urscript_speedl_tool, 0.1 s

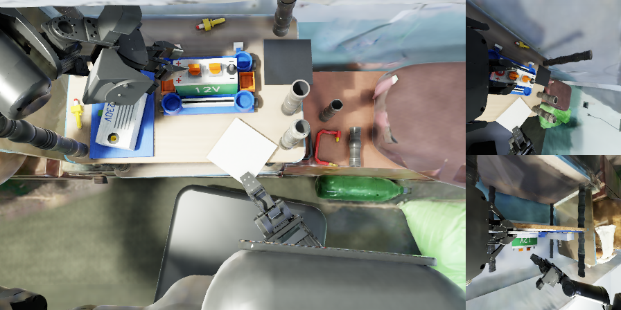R 34 717 53, -58 0 81, 1 -100 0, 5. L -111 564 279, 73 65 22, 29 0 -96, 29. Camera 730, 0 99 16, 100 0 0

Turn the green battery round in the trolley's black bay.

speedl(in_tool([-0.004, -0.022, -0.005, 0.00, 0.00, 0.00]), a=5) # right
rq_move(255) # right
speedl(in_tool([0.000, 0.000, 0.000, 0.00, 0.00, 0.00]), a=5) # left
rq_move(187) # left
